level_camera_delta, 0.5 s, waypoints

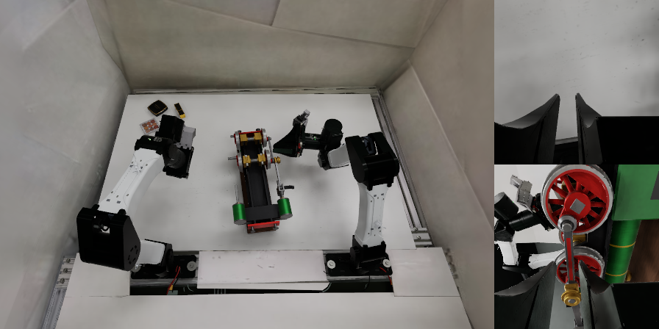R 102 814 555, -99 0 12, 0 100 -1, 26. L -214 812 444, 8 93 37, 98 0 -20, 18. Camera 953, 0 86 51, 100 0 0

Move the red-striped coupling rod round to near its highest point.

R500503503500502500499 L500500500500500500501
